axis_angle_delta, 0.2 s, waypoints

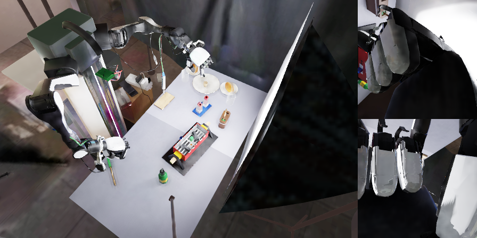R 257 -262 54, -27 19 -94, -58 -81 0, 39, tips 32 102 73, 35 37 78, 22 74 4, 40 70 -7, 51 71 -24. L 414 334 222, -3 -46 -89, 98 -20 7, 39, tips 34 -101 84, 36 -35 86, 20 -70 21, 33 -71 6, 48 -69 -7. Camera 799 -554 1161, -28 49 -83, 87 50 0

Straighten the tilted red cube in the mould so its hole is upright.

right position: 0.0 0.0 0.0; rotation: -0.16 0.99 -0.04 0.1; gripper: 4.6; thumb: 0.0 -0.1 0.0; index: 0.0 0.1 0.0
left position: 0.3 -2.6 0.6; rotation: 0.85 -0.22 -0.48 8.2; gripper: 4.5; thumb: 0.0 0.0 0.0; index: 0.0 -0.1 0.0
